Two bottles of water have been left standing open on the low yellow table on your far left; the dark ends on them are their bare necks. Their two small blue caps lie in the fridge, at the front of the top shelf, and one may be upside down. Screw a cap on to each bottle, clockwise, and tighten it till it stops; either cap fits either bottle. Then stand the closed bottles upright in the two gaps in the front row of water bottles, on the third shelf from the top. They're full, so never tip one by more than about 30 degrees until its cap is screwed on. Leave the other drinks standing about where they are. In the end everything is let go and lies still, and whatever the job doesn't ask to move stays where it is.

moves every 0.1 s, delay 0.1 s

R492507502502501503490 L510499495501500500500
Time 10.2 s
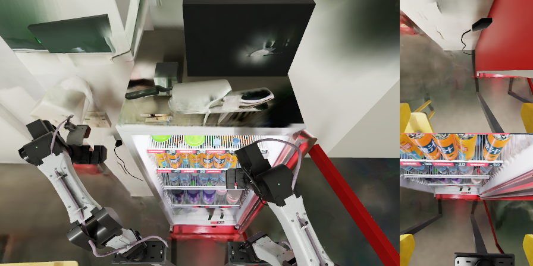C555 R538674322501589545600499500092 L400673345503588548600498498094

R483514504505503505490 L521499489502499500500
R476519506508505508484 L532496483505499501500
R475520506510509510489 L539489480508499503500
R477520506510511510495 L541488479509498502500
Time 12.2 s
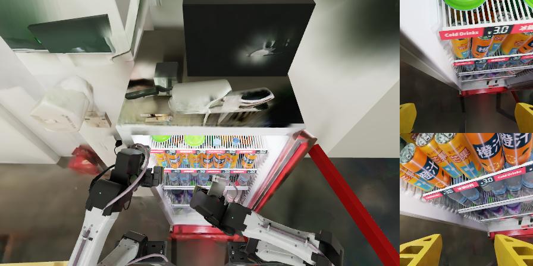C555 R502708325477561576589545491045 L456679334510575565599498486081

R495514500508509507500 L519503507506493499500
R498513499509509507500 L519504508506493499493
R496512498511509510500 L525504509507494499493
R495516495511509510500 L533505509508496499500
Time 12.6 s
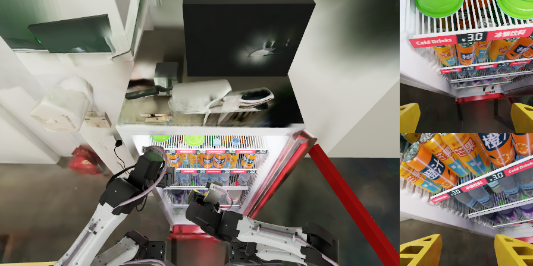C555 R496715322474551582583555492045 L469682336512571570599498485075

R501512497508508506500 L521504508506495500500
R503508498507508506500 L521503508506494500493
R502504498508508507500 L527501509507495499493
R501507496508507507500 L535503510508496499500
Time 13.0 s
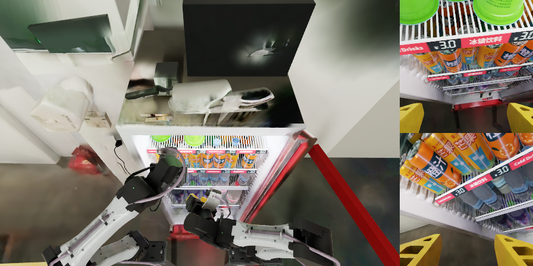C555 R495720320474544586579561493045 L480684339512567573599499485068

R503505498507506505500 L523502509507496499500
R505500501505506503500 L522501509507495499493
R505497502504505502500 L527499510508496499493
R504496502503504502500 L536501511508497500500
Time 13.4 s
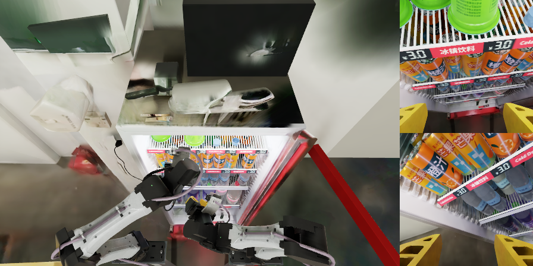C555 R495721320475541588577563492045 L489687341512564576599499485062

R503496502502503502500 L526497509507497499500
R502496502502503502500 L526491510508496498493
R502497501502502502500 L532485512510497496493
R501498501 L540486514511497496500
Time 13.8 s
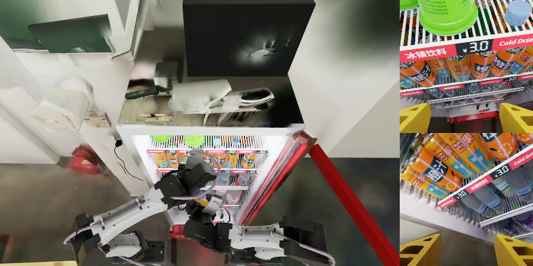C555 R496721320476539589576565492045 L501691344511561579599502485055

L529487511509497497500
L528485512509497497493
L533482514510497496493
L541483515510498496500
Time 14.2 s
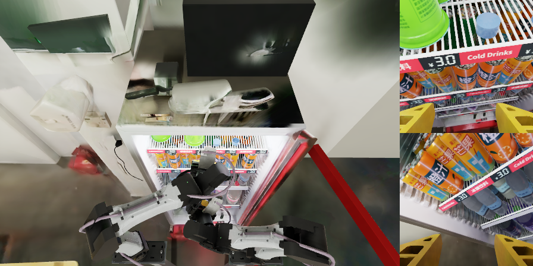C555 R496720321477538589576565492045 L510691347511556582599502485049

L530486511508498497500
L529484512509498497495
L531480514510498496495
L533481514509499497500
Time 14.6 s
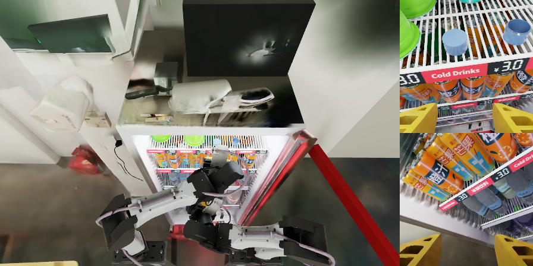C555 R496720321477538589576565492045 L521691351512551585599501485044

L528485511508499499500
L520485508507499499500
L517483507507499498500
L516482507506499498500
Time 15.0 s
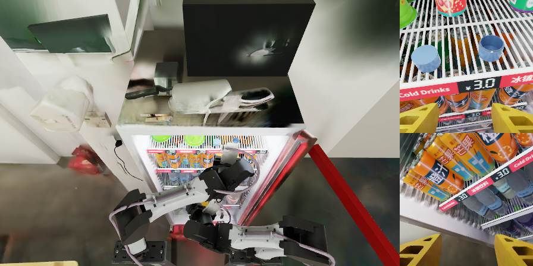C555 R496720321477538589576565492045 L528691354512548587599501485044

L516483507506499498500
L514485506506500498500
L513486505505500498500
L512485504505500499500
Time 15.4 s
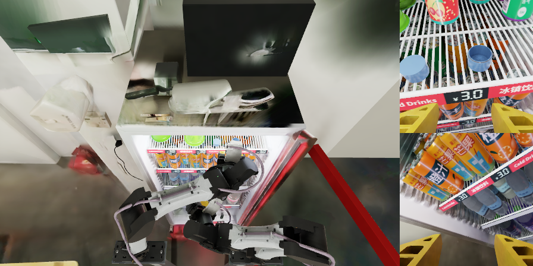C555 R496720321477538589576565492045 L532690356513546588599501485044

L513485504505499498500
L512486504505499498500
L510486503505499498500
L507486502504499499500
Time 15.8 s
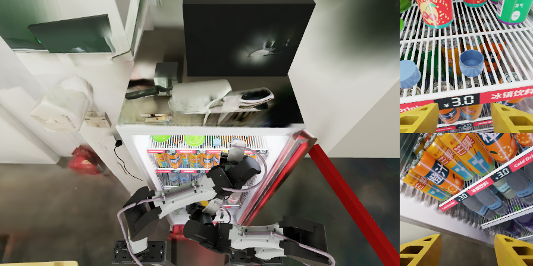C555 R496720321477538589576565492045 L534690357513545588599501485044

L505486502504499498500
L505486501504499498500
L504488501504499499500
L504487501504499499500
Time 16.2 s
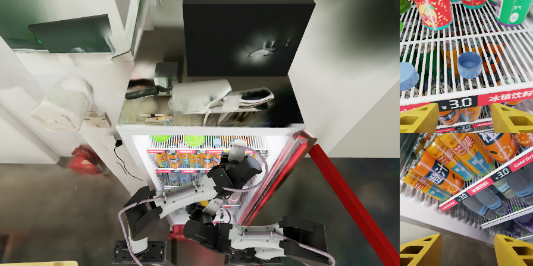C555 R496720321477538589576565492045 L535689357513544589599501485044

L503489501503499499500
L502493501
L501497501
hold
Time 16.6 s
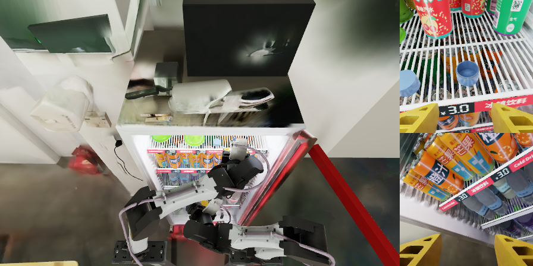C555 R496720320477538589576565492045 L535686357513541590599501486044

hold
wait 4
L502502507
L503504515
L504507524
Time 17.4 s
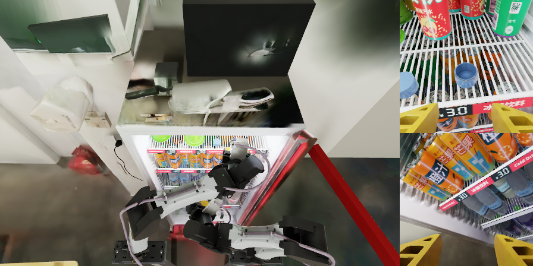C555 R496720320476538589576565492045 L537686358513540591599500485044

L502510527
L499510529
L498508522
L499506518
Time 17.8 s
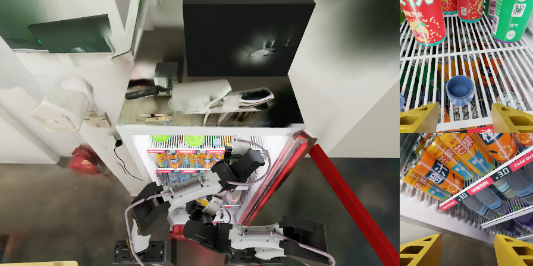C555 R496720320476538589576565492045 L538689365513540591599501486044

L499505515
L499506515
L498507515
L498506514
